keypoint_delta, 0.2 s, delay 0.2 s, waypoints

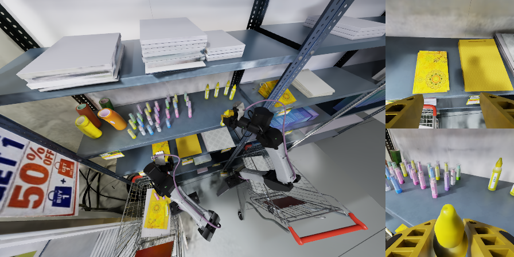R 174 458 439, -72 17 67, 68 -1 74, 27. L -183 698 283, -14 49 86, 97 -11 22, 62. Camera 970, 0 80 60, 100 0 0

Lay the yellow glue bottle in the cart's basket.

R443547498467505368413503378 L550477529617400467634397562
